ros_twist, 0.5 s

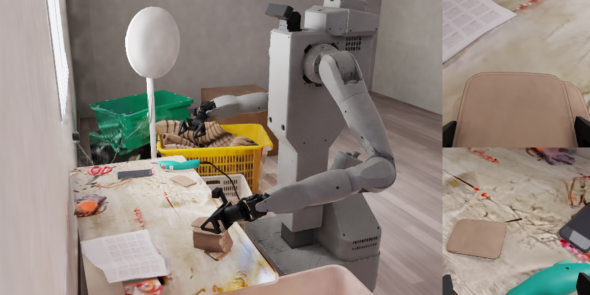R 409 -432 181, 70 58 -42, 64 -77 1, 89. L 548 303 98, 62 -61 -50, -71 -70 -3, 82. Camera 1016 1697 919, -33 -88 -34, -94 35 0

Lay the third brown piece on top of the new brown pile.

right_twist: {linear: {x: 0.000, y: 0.000, z: 0.000}, angular: {x: 0.00, y: 0.00, z: 0.00}}
right_gripper: {position: 0.089}
left_twist: {linear: {x: 0.002, y: -0.016, z: 0.068}, angular: {x: 0.00, y: 0.00, z: 0.00}}
left_gripper: {position: 0.074}
